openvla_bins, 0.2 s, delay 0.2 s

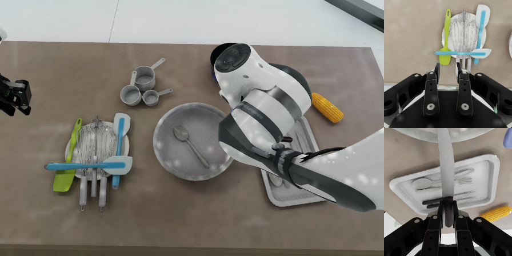R 212 22 711, 40 44 80, 14 -90 42, 16. L -393 -41 555, 0 45 89, 100 -4 2, 33. Camera 790, 0 -45 -89

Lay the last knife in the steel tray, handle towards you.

145 134 128 129 150 173 1 128 128 128 128 128 128 97
